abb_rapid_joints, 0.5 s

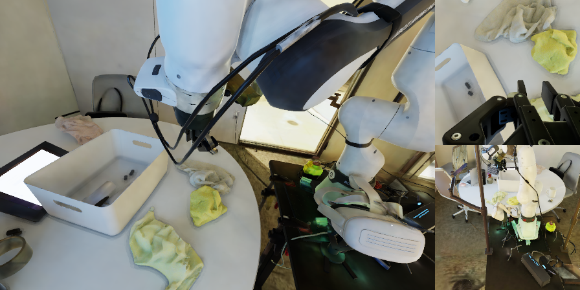R joints 55 12 -26 -109 -26 109 -11, 537 185 367, 11 -51 -85, -75 52 -41, 25. Camera 454 548 594, 5 -85 -53, -98 -15 14
MoveAbsJ [54.9,11.8,-25.6,-109.0,-26.1,108.6,-10.5], vmax, fine, tool0;
g_MoveTo 25.3;

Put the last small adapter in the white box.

MoveAbsJ [59.8,-8.2,-21.3,-131.3,-38.0,115.0,11.5], vmax, fine, tool0;
g_MoveTo 24.9;
